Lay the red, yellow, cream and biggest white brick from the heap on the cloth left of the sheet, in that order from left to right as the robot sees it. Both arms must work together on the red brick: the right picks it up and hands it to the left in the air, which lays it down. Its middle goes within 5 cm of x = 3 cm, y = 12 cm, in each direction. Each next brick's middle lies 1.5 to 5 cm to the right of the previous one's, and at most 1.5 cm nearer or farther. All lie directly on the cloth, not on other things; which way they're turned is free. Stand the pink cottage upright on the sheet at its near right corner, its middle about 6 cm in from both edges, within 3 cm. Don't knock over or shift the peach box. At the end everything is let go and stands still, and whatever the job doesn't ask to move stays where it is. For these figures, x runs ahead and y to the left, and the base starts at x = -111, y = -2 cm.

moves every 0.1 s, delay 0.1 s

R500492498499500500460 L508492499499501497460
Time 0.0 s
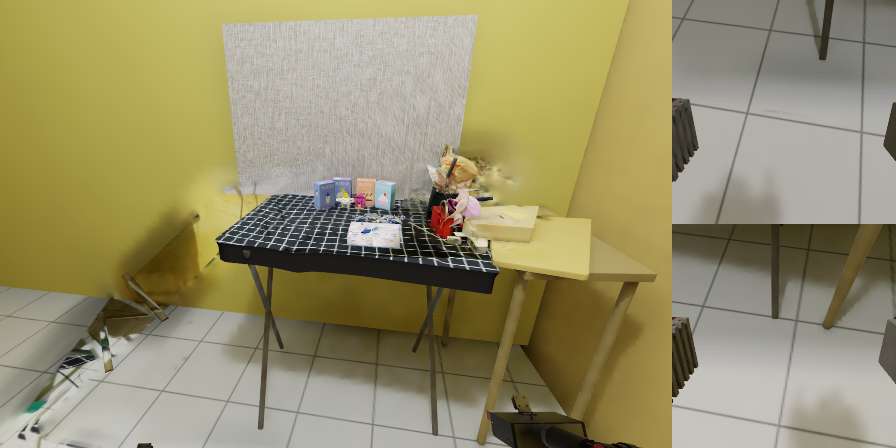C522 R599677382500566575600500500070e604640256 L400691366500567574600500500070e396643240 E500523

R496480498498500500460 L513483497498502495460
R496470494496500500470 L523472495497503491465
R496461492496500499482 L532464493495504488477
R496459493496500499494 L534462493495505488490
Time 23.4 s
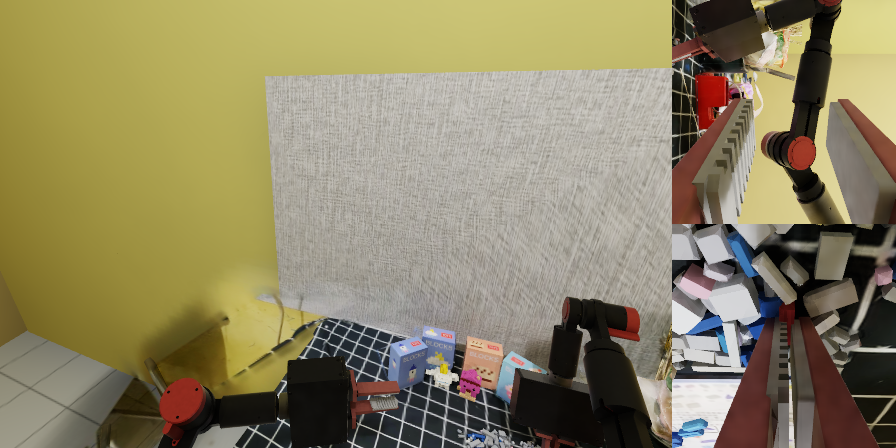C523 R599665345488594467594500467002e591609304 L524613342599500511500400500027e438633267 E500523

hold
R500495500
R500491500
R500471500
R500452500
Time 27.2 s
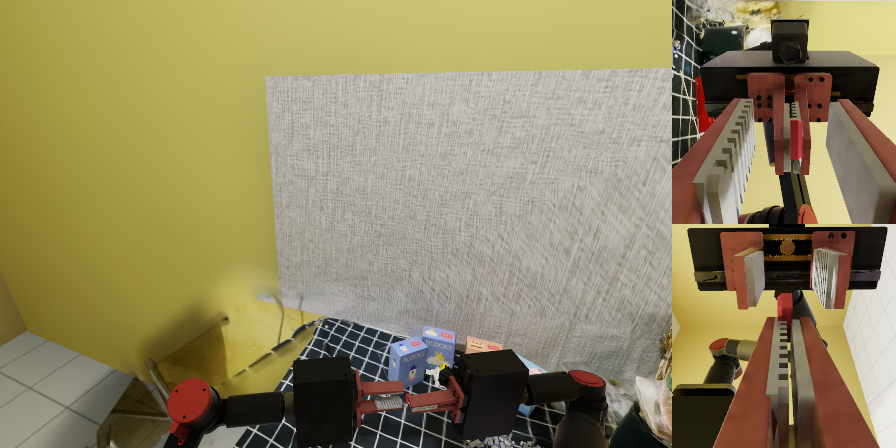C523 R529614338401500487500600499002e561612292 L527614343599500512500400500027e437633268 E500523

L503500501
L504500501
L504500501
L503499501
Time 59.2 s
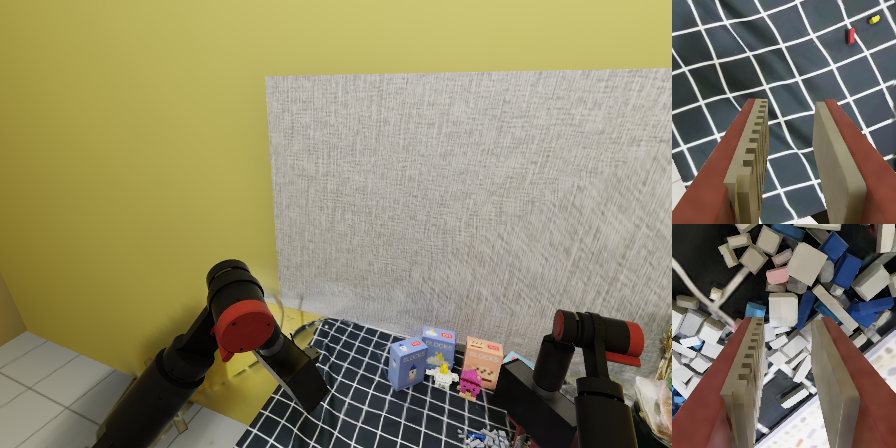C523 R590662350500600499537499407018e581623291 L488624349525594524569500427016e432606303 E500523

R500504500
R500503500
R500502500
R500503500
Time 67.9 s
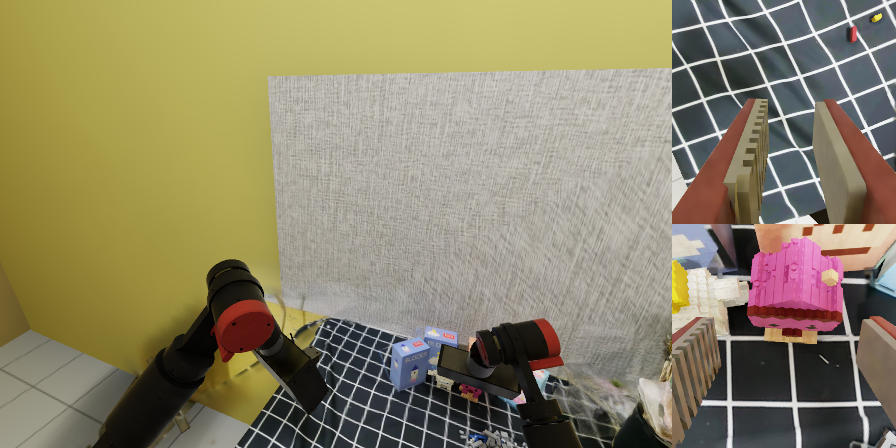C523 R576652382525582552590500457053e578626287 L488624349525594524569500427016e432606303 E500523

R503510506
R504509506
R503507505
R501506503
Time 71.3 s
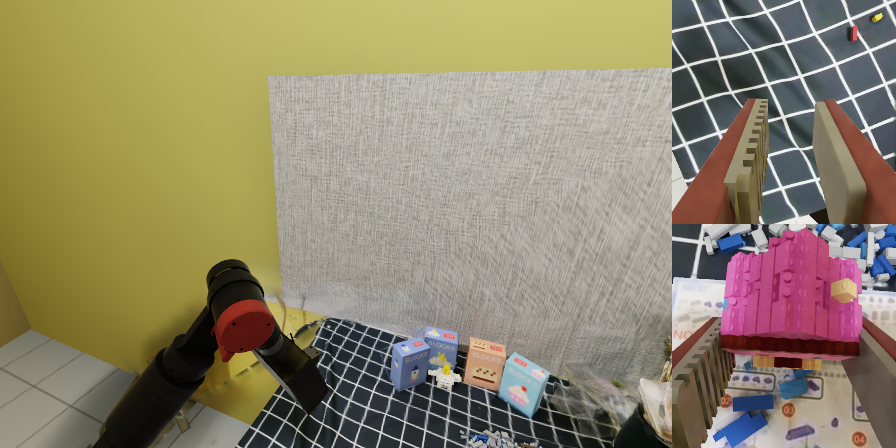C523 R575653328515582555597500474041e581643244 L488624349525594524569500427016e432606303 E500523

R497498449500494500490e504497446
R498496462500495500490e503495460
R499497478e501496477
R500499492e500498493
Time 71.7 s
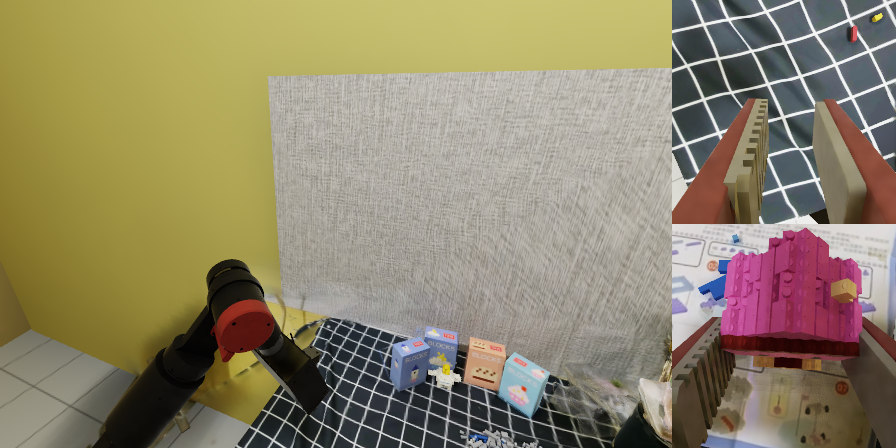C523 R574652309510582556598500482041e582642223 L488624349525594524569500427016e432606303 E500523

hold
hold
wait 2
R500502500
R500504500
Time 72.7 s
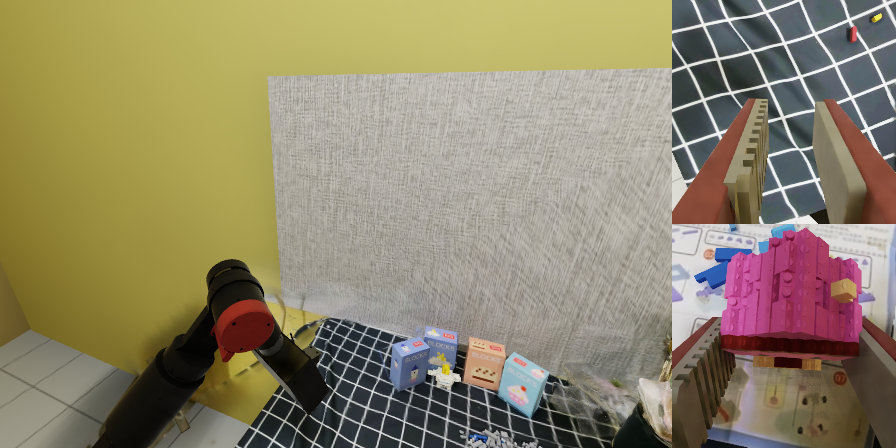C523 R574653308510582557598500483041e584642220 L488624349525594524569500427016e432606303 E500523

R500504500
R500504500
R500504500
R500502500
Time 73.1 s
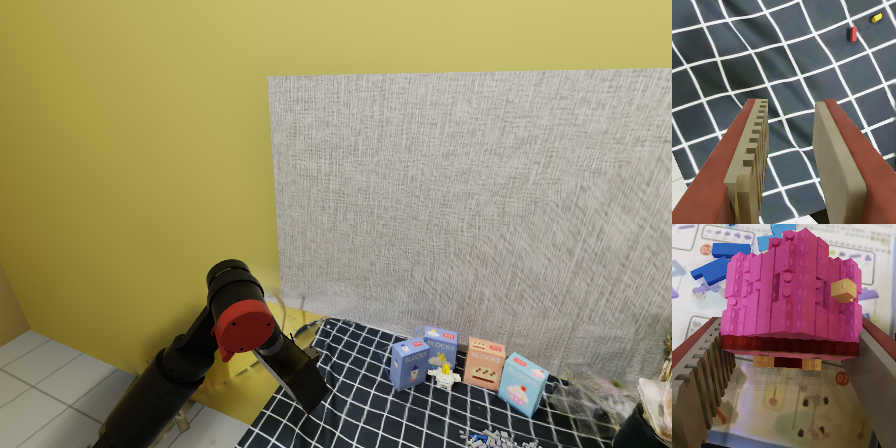C523 R574655308510582557598500483041e585642219 L488624349525594524569500427016e432606303 E500523

R500502500
R500504500
R500504500
R500504500
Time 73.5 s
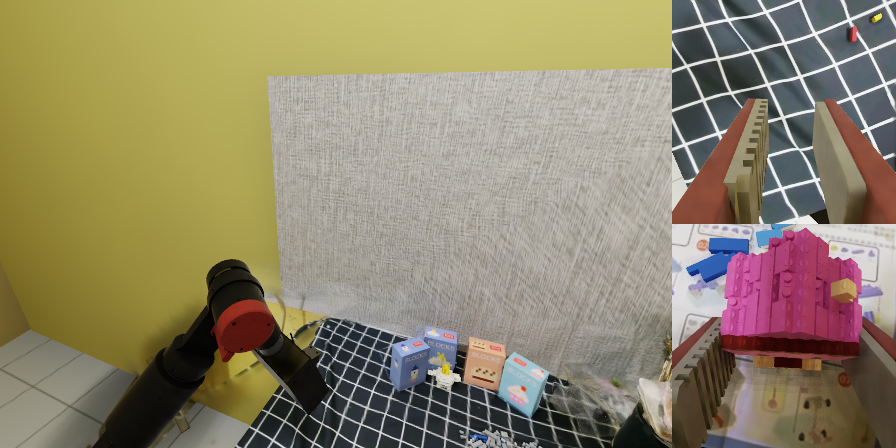C523 R574656308510582557598500483041e586641217 L488624349525594524569500427016e432606303 E500523

R500503500
R500502499
R500503499e497499497
R500503500e497499497
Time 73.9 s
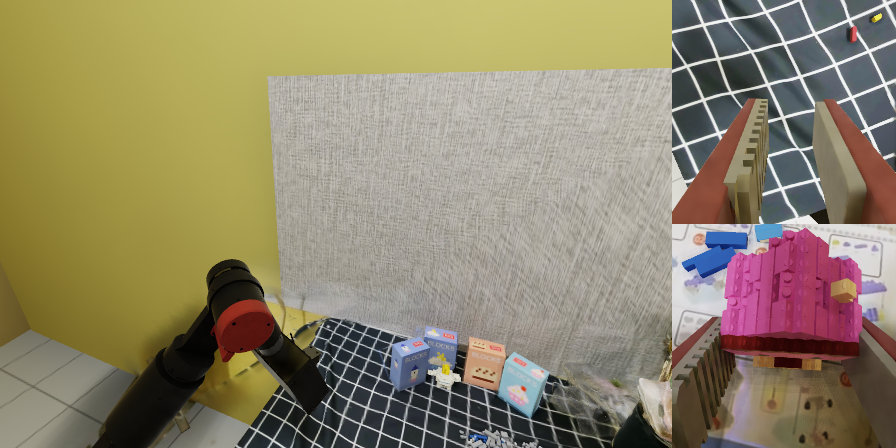C523 R574657308510582557598500483041e587641216 L488624349525594524569500427016e432606303 E500523

R500503500
R500504500
R500504500
R500500500
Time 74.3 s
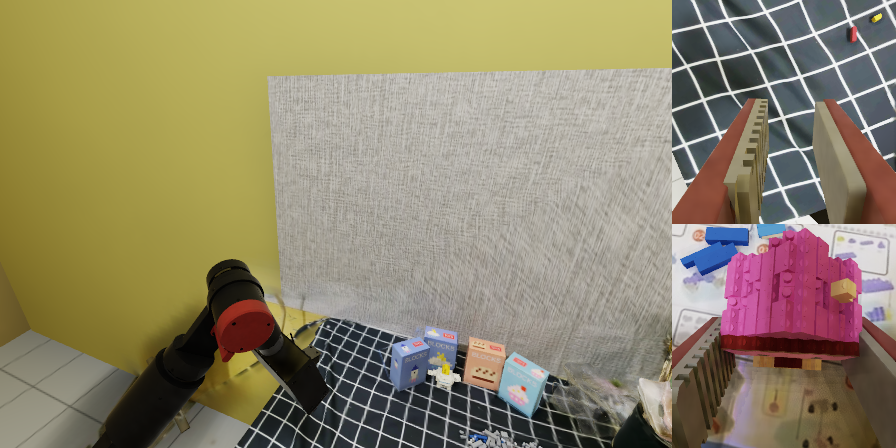C523 R574658308510581557599500483041e587641215 L488624349525594524569500427016e432606303 E500523

R500500500
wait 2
R500500500
R500499500
R500499499500500500521
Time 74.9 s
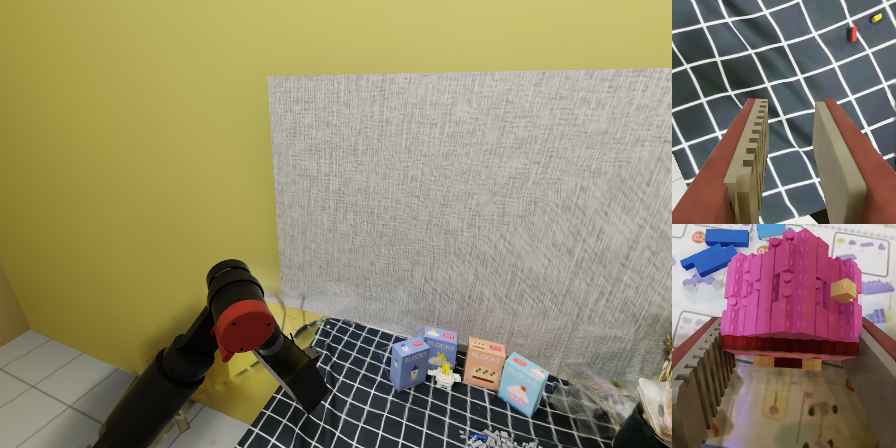C523 R574658309510581557599500483041e587641214 L488624349525594524569500427016e432606303 E500523

R500500499500500500521
R500500500500500500517
hold
hold
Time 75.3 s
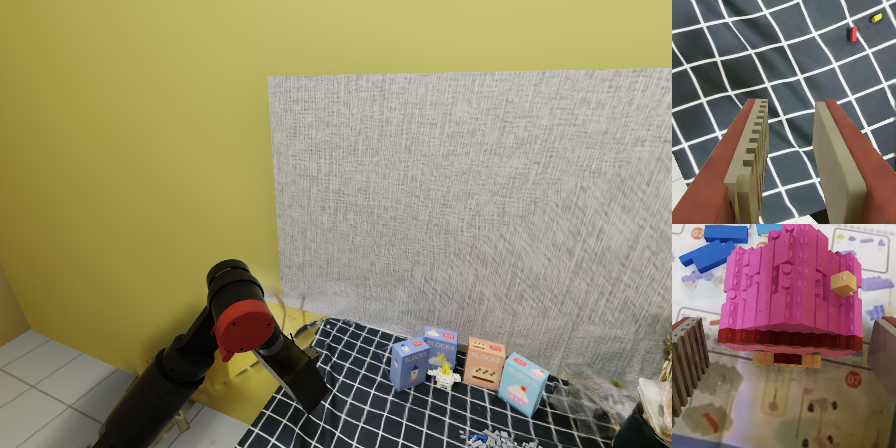C523 R574659308510581557599500483061e587641215 L488624349525594524569500427016e432606303 E500523

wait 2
R499491497
R499482494
R499474494
R499469493
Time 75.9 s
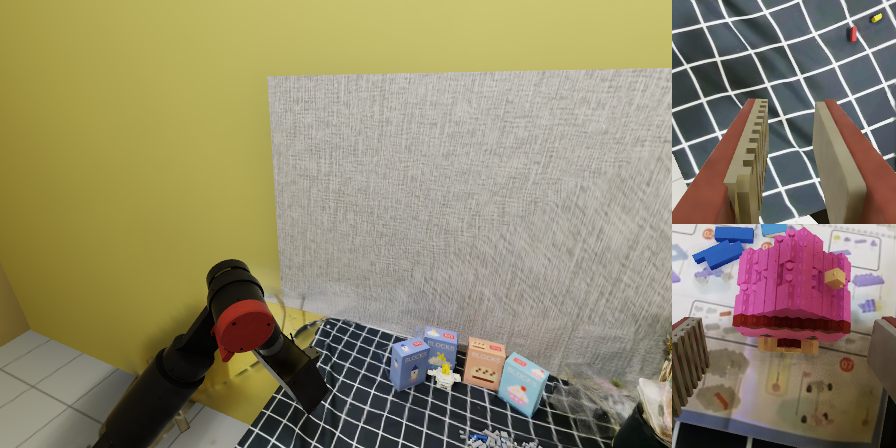C523 R573654306510582556599500484061e583641217 L488624349525594524569500427016e432606303 E500523

R498468494
R498468495
R499482498
R499495501
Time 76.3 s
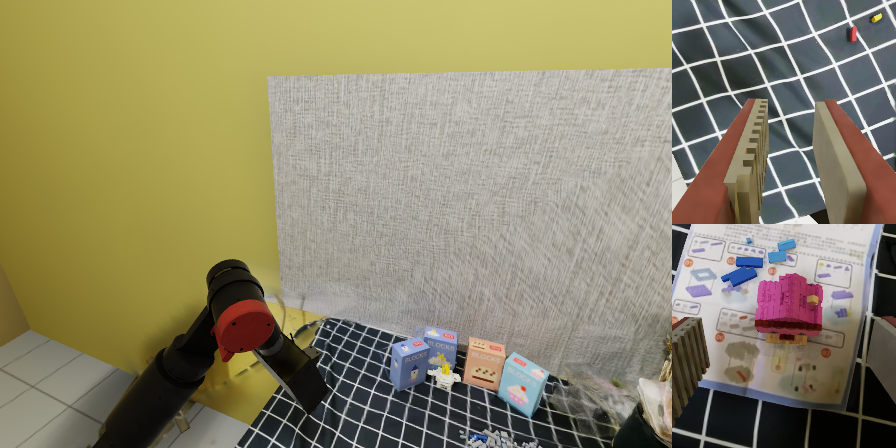C523 R573641304510582557599500484061e573641228 L488624349525594524569500427016e432606303 E500523

hold
hold
hold
hold
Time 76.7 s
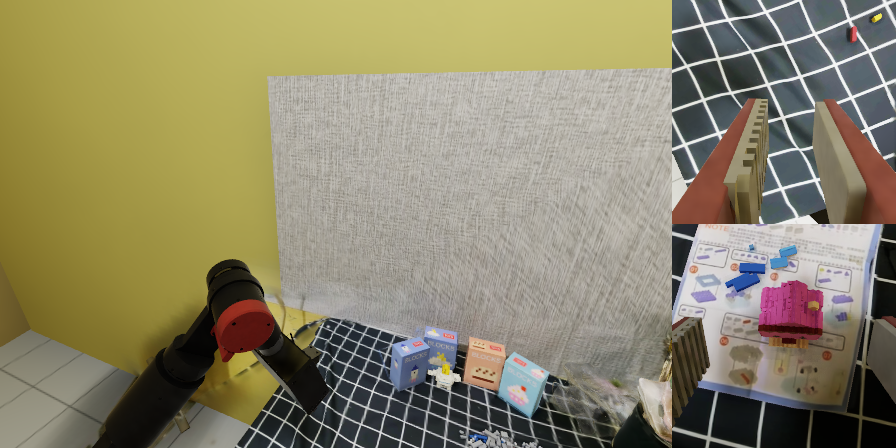C523 R573640304509582557599500484061e572641229 L488624349525594524569500427016e432606303 E500523

hold
hold
hold
hold
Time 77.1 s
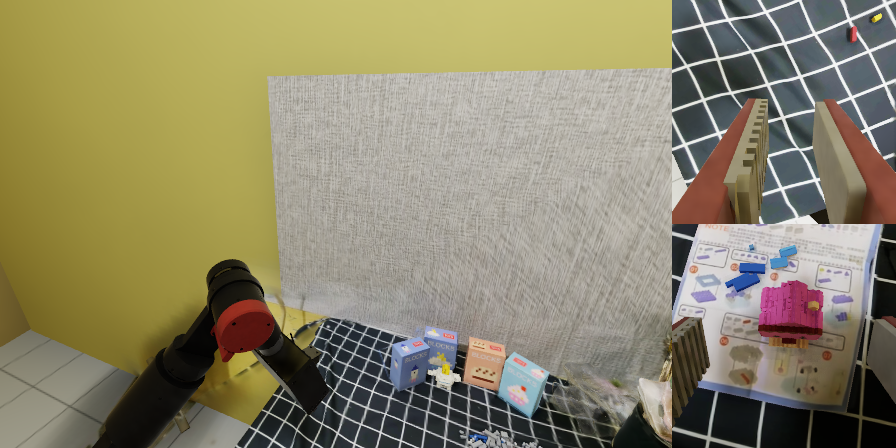C523 R573640304509582557599500484061e572641229 L488624349525594524569500427016e432606303 E500523

hold
hold
hold
hold
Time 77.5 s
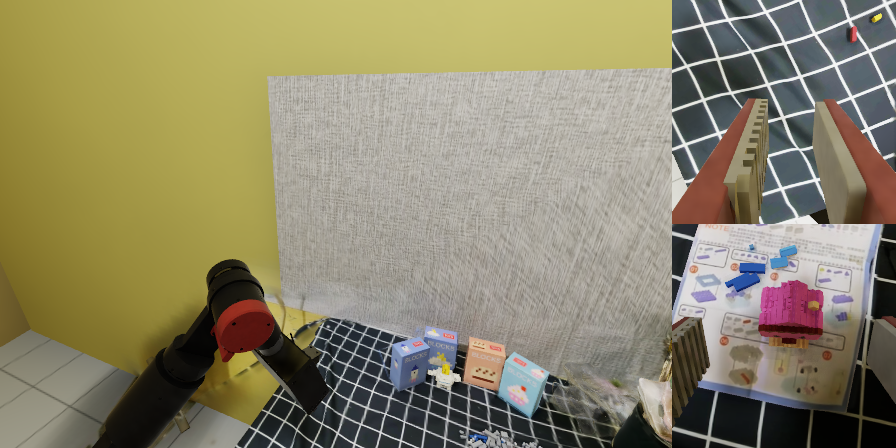C523 R573640304509582557599500484061e572641229 L488624349525594524569500427016e432606303 E500523

hold
hold
hold
hold
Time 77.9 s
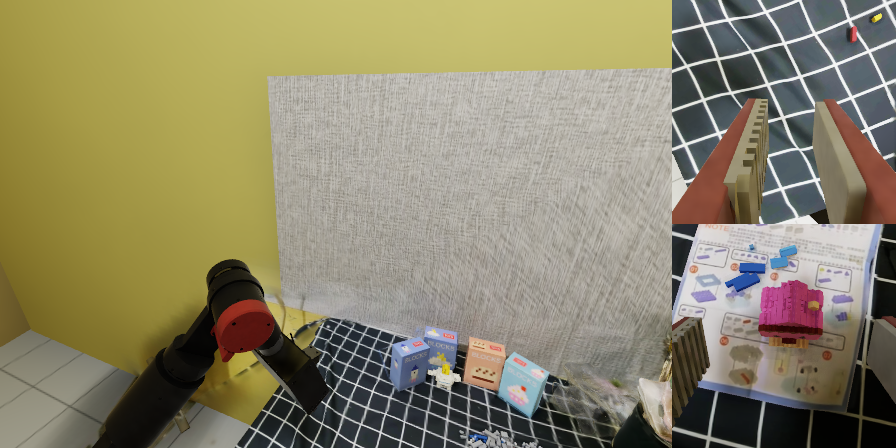C523 R573640304509582557599500484061e572641229 L488624349525594524569500427016e432606303 E500523

done
